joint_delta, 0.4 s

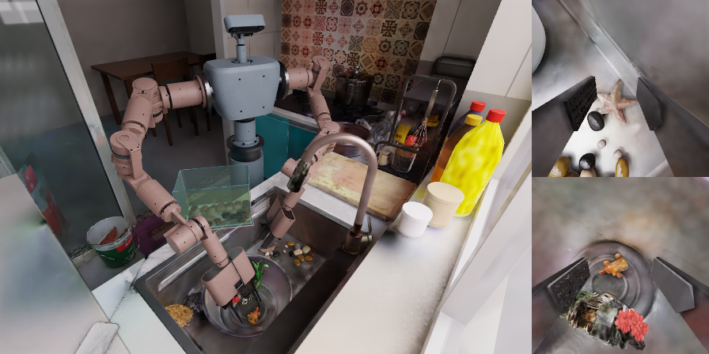R joints -19 70 -7 -43 92 41 2, 655 -292 -121, 40 23 -89, 36 -93 -8, 76. L joints 24 108 12 -43 -100 48 56, 406 -110 -149, -9 -50 -86, -95 30 -8, 47. Camera 1101 -463 706, -73 38 -56, 46 89 0

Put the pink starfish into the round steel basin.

R500500500500500500500501 L516517498543490500530484
